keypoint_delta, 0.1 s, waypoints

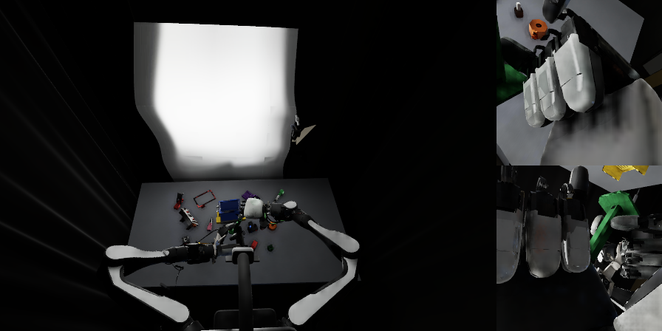R 39 1044 470, -28 91 -31, 92 17 -35, 95, tips 25 138 74, 29 14 84, 25 75 10, 40 75 -2, 55 74 -17. L -31 1009 426, 9 54 84, 92 28 -28, 15, tips 35 -93 67, 35 -51 70, 16 -73 11, 30 -72 -4, 44 -72 -18. Camera 1192, 2 79 62, 100 -3 0

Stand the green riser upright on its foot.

R493496503498499500498501501 L499504498487494506515502498t500500500
